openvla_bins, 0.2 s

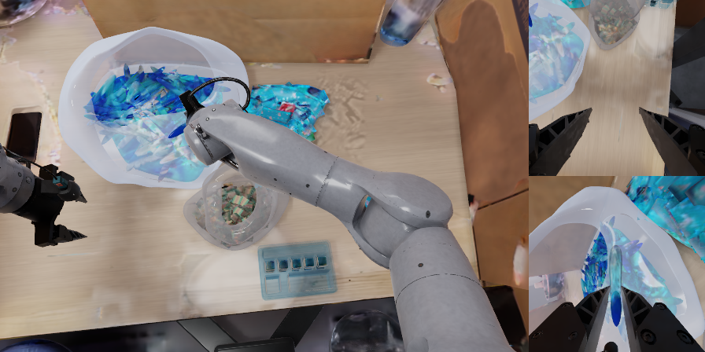R -153 -123 849, -32 -20 93, 47 81 34, 14. L -348 81 715, 23 37 90, 19 89 -41, 70. Camera 848, 0 -41 -91

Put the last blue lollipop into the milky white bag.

119 126 130 132 125 125 30 128 128 128 128 128 128 217
